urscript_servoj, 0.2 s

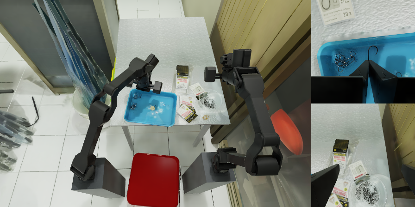R joints 0 70 73 -44 1 1, 352 -316 281, 75 -3 -66, -3 -100 0, 86. L joints -36 135 123 -69 -4 -18, 408 33 76, 16 -3 -99, -30 -95 -2, 0. Camera -161 8 912, 50 -3 -87, -5 -100 1
servoj([-0.0082, 1.2291, 1.2775, -0.7733, 0.0165, 0.0150]) # right
rq_move(0) # right
servoj([-0.6218, 2.3594, 2.1421, -1.2081, -0.0670, -0.3081]) # left
rq_move(255) # left

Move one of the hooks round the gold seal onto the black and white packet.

servoj([-0.5272, 2.4348, 2.2598, -1.1515, -0.0490, -0.3135]) # left
